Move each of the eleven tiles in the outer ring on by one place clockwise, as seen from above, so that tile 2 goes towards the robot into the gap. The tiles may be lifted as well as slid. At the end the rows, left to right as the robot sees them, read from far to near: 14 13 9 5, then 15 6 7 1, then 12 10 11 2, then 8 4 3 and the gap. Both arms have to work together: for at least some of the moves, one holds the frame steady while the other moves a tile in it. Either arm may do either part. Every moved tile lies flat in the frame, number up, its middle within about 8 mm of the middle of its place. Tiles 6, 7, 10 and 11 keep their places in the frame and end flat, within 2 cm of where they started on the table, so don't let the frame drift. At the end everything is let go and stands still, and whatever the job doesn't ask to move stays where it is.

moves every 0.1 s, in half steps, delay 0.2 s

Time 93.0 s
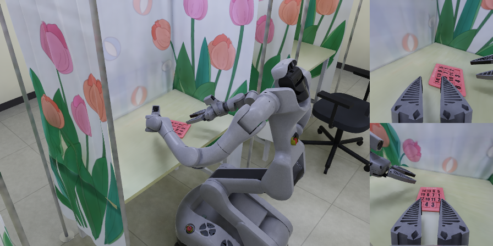C535 R512786682417550526530500595077e650765621 L468786669503555583600500497077e513734528 E500533

R506492494501500504510 L504498492501500502509
hold
hold
hold
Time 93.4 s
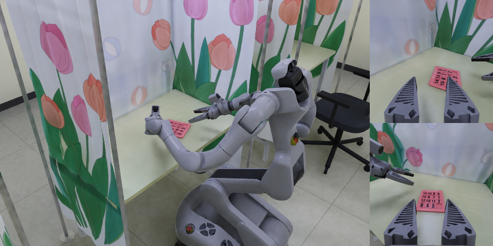C535 R515783680415546526529500596099e656764619 L468783666503552585600500497099e515735524 E500533

hold
hold
hold
hold
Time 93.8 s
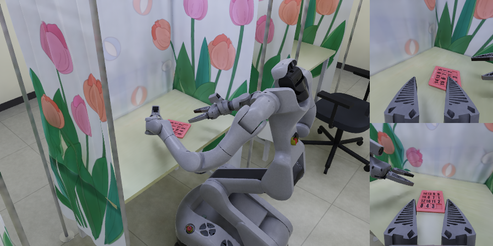C535 R515782680415546526529500596099e656764619 L468783666502552585600500497099e515735523 E500533

hold
hold
hold
hold
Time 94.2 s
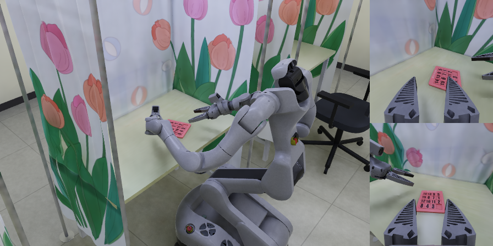C535 R515782680415546526529500596099e656764619 L468783666502552585600500497099e515735523 E500533

hold
hold
hold
hold
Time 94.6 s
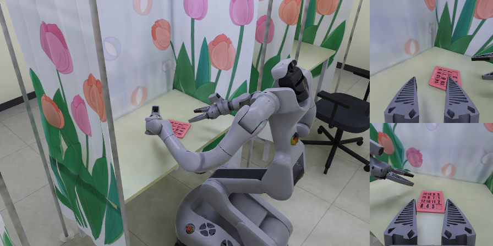C535 R515782680415546526529500596099e656764619 L468783666502552585600500497099e515735523 E500533

hold
hold
hold
hold
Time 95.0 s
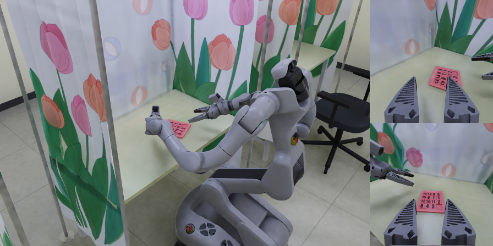C535 R515782680415546526529500596099e656764619 L468783666502552585600500497099e515735523 E500533

done
